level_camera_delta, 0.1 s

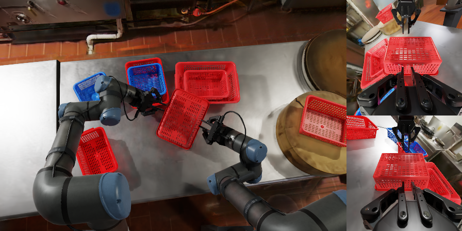R 179 1108 358, -54 65 54, 37 -40 84, 22. L -4 1113 441, 76 65 -4, -38 40 -84, 22. Camera 1255, 4 94 34, 100 -4 0

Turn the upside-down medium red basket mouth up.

R499532500499501499500 L502531500500500500499
